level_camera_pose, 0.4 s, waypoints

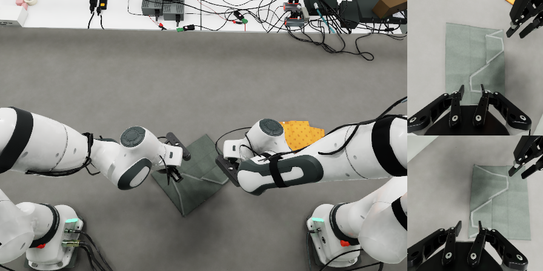R 134 950 226, -20 96 -17, -65 -1 76, 49. L -83 957 236, 27 96 -6, 61 -22 -76, 49. Camera 1023, 3 92 39, 100 -3 0
R534737307480596483435499576049 L479739309527596494561478424049

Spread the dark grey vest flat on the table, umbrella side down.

R531738306479596483435500576049 L480740309526596495562479424049
